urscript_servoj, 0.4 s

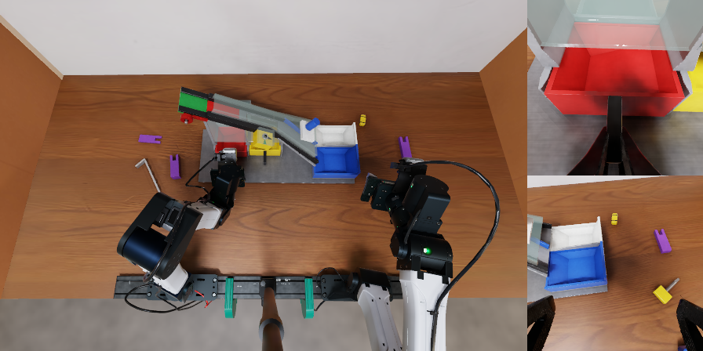R joints -10 46 46 -41 0 0, 258 -295 237, 75 -13 -65, -18 -98 0, 96. L joints -27 105 30 40 -22 -15, 385 126 43, 85 0 -53, -1 -100 0, 10. Camera 49 9 891, 32 1 -95, 0 -100 -1
servoj([-0.1802, 0.7961, 0.8050, -0.7222, -0.0077, 0.0017]) # right
rq_move(0) # right
servoj([-0.4666, 1.8400, 0.5270, 0.6998, -0.3844, -0.2601]) # left
rq_move(229) # left

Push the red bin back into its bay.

servoj([-0.4536, 1.8687, 0.5511, 0.7162, -0.3690, -0.2469]) # left
rq_move(255) # left
